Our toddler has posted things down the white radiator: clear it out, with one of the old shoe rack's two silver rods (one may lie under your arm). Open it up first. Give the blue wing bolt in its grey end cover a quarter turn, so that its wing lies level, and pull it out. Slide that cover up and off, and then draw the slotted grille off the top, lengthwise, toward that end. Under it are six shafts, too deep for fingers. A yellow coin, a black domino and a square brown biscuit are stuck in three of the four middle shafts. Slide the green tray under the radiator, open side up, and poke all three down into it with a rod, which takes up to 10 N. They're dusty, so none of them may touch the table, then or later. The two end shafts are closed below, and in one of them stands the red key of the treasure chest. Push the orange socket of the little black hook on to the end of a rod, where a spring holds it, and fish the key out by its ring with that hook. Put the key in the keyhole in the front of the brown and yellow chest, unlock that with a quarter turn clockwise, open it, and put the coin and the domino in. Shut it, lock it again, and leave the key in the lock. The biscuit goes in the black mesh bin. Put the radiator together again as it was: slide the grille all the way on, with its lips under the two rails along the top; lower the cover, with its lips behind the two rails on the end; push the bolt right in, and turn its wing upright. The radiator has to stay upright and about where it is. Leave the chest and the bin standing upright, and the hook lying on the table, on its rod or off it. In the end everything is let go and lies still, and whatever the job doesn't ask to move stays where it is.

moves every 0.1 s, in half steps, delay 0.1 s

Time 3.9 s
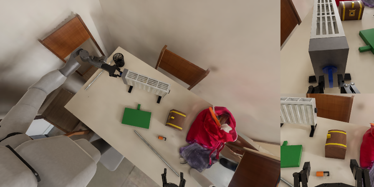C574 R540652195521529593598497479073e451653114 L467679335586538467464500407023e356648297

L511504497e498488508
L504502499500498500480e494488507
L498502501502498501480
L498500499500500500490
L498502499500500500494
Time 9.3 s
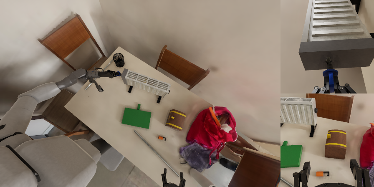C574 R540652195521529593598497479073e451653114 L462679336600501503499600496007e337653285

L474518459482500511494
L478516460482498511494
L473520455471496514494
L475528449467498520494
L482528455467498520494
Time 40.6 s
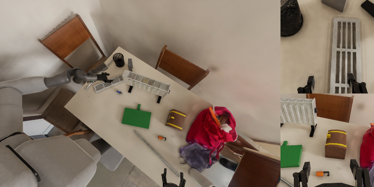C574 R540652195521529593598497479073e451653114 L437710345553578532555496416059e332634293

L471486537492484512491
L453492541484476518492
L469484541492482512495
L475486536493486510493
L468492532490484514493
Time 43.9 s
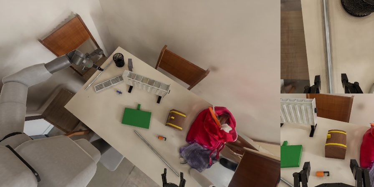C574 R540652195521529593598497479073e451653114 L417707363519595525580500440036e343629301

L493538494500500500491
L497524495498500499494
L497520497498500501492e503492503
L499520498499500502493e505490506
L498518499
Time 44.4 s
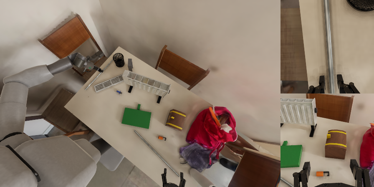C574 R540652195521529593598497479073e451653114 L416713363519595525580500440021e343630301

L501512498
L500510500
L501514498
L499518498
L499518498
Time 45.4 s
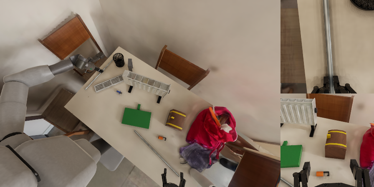C574 R540652195521529593598497479073e451653114 L416717363519595526580500440008e344629301

L497506495499500502493
L497506495
L497506495
L497506495
L497506495
L497506495
L497506495
L497506495
L497506495
L497506495
L497506497
L497506497
L497506495
L497506495
R503482503e506492493 L497506497
R505440510498504499500e521474477 L497506497
R499402525492504500500e538450461 L497506495
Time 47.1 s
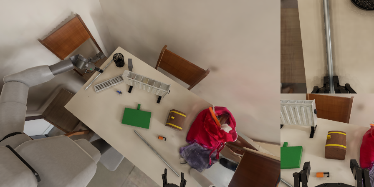C574 R540649195522529593598498478073e453651112 L416717363519595526580500440008e344629301

R480396540485498500500e550438456 L497506495
R465418548483494501500e550440463 L497506497
R469454537487496501500e534456476 L497506497
R483484516492498498500e513480489 L497506495
R495498503 L497506495
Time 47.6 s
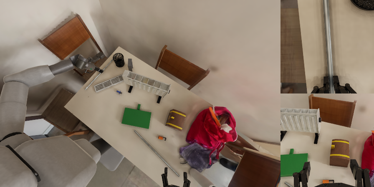C574 R536630204520537591598498479073e462640105 L416717363519595526580500440008e344629301

L497506497
L497506497
L497506495
L497506495
L497506495
L497506497
L497506497
L497506495
L497506495
L497506495
L497506497
L497506497
R502500501501500502500e502502501 L497506495
R507500504505502504500e503506503 L497506495
R516502509508504507500e506514508 L497506495
R523504515514506510500e507522512 L497506497
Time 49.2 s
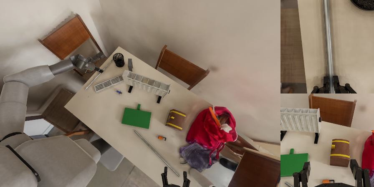C574 R536630204521537591598499478073e462641105 L416717363519595526580500440008e344629301

R528506518517510513500e510530515 L497506497
R533510524520512516500e510536522 L497506495
R537516531524512519500e514540525 L497506495
R539524538522512523500e518544530 L497506495
R537532546523510528500e523548536 L497506497
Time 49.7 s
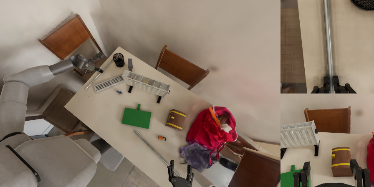C574 R544633210525526593594516470073e465648110 L416717363519595526580500440008e344629301

R534538556522510531500e526550541 L497506497
R529548567519510535500e528550546 L497506495
R520554581515506535500e531550551 L497506495
R508560594512502537500e536548556 L497506497
R494564608508498536500e539546561 L497506497
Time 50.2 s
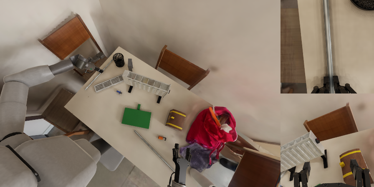C574 R552645226528520594582546466073e472659120 L416717363519595526580500440008e344629301

R476568620504494537500e541542566 L497506495
R459570628498490535500e542538570 L497506495
R441570633491486531500e545532573 L497506495
R424568634488480528500e546528578 L497506497
R406564631483476524500e548522580 L497506497
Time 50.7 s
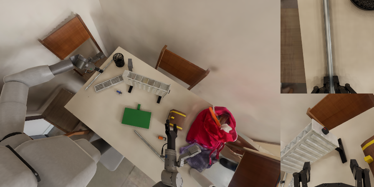C574 R543664256514530594567567469073e482668136 L416717363519595526580500440008e344629301

R396562622476474518500e548514580 L497506495
R387558611474472509500e548508580 L497506495
R385558596472472502500e546500578 L497506497
R384558579470470497500e547494576 L497506497
R390556562467468491500e545488575 L497506495
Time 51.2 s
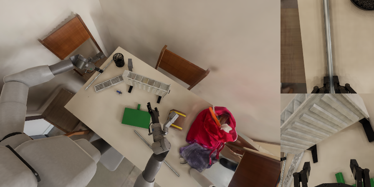C574 R516682282490552585567567467072e494671155 L416717363519595526580500440008e344629301

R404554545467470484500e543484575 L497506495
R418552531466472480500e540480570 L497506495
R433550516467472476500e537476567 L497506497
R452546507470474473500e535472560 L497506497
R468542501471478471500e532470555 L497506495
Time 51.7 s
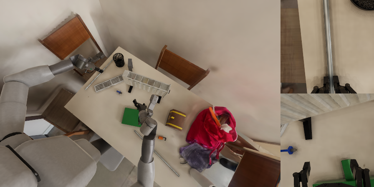C574 R496696289483577561584544468072e504666172 L416717363519595526580500440008e344629301

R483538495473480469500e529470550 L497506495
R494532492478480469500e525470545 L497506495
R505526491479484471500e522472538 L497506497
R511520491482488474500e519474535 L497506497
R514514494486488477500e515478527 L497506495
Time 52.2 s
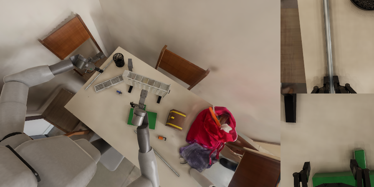C574 R494706286497591541596514475072e510660182 L416717363519595526580500440008e344629301

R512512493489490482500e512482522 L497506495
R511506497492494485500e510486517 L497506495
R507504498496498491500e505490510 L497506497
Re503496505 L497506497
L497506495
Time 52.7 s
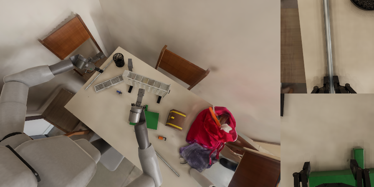C574 R496708285507594534598500480072e512656186 L416717363519595526580500440008e344629301

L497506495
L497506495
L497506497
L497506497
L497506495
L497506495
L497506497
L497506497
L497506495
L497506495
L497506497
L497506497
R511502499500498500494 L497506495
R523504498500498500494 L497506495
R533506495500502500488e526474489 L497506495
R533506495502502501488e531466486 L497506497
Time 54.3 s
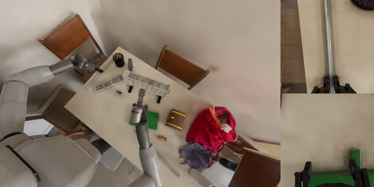C574 R499708285506594534598500481066e513655185 L416717363519595526580500440008e344629301

R537504494501500498488 L497506497
R533506495501500498491 L497506495
R522506496500500500495 L497506495
R518508495500502500488e524466495 L497506497
R518512495500502500488e529458494 L497506497
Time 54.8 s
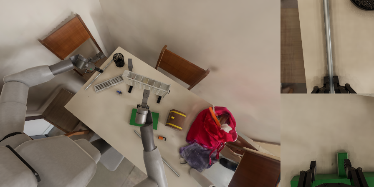C574 R505709284507593536598500481049e518650183 L416717363519595526580500440008e344629301

R526508495501500498488 L497506495
R521508498500500500493 L497506495
R518510497 L497506495
R516508496e517470499 L497506497
R514508496e521464500 L497506497
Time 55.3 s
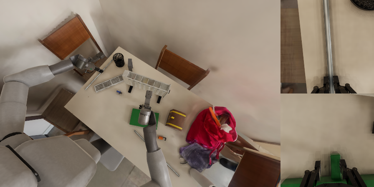C574 R509711284506593536598501481035e522645182 L416717363519595526580500440008e344629301

R518504497501500496500 L497506495
R511504499 L497506495
R502506499 L497506497
R501508498e507482504 L497506497
R501512498e509478505 L497506495
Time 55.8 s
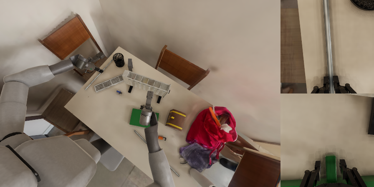C574 R511713283508593537598500481035e524641181 L416717363519595526580500440008e344629301

R507510498 L497506495
R504510499 L497506497
R502508499 L497506497
R501510498 L497506495
R498512499e505488506 L497506495
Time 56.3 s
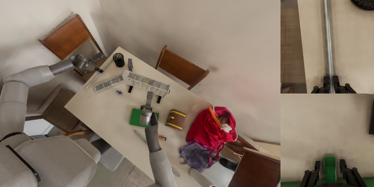C574 R512714283508593537598499481035e525638182 L416717363519595526580500440008e344629301

R499514498e505486506 L497506495
R502508499 L497506497
R504508499 L497506497
R502508501 L497506495
R500506500499500502494 L497506495
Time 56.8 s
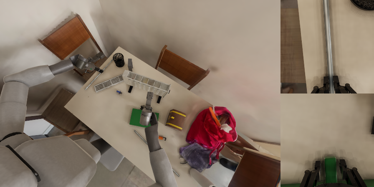C574 R512716283508593537598499481035e526637183 L416717363519595526580500440008e344629301

R498504499499500502494 L497506495
R499504498500500500488 L497506497
R499502498500500500488 L497506497
R499504498498500499488 L497506495
R499504498498500501489 L497506495
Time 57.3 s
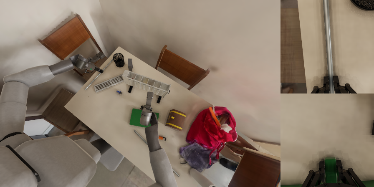C574 R512717284508592537598500481020e526637183 L416717363519595526580500440008e344629301

R499504498499500502489 L497506495
R499504498499500502494 L497506497
R499504496500500500494 L497506497
R499504498498500499494 L497506495
R499504498498500499504 L497506495
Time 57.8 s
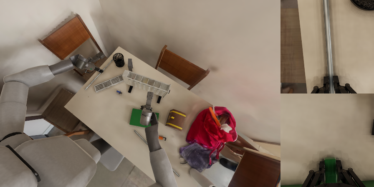C574 R512717284507592537598500481020e526637183 L416717363519595526580500440008e344629301

R499504498 L497506495
R499504498 L497506497
R499504498 L497506497
R499504498 L497506495
R499504498 L497506495
R499504498 L497506495
R499502498 L497506497
R499502498 L497506497
R499504498 L497506495
R499504498 L497506495
R499502498 L497506495
R499492498499500502509 L497506497
R499484498 L497506497
R501472502 L497506495
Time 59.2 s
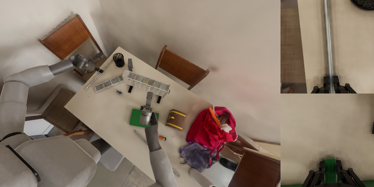C574 R511716283507593536598500481020e526637183 L416717363519595526580500440008e344629301

R504464507 L497506495
R504462507 L497506495
R502462507e510472503 L497506497
R502462507e512468503 L497506497
R505460506 L497506495
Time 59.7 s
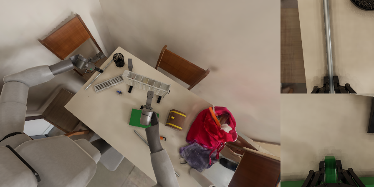C574 R511710283506593536598501481020e527633183 L416717363519595526580500440008e344629301

R503462503 L497506495
R501464504 L497506497
R502470507 L497506497
R503470505 L497506495
R501468502e509472498 L497506495
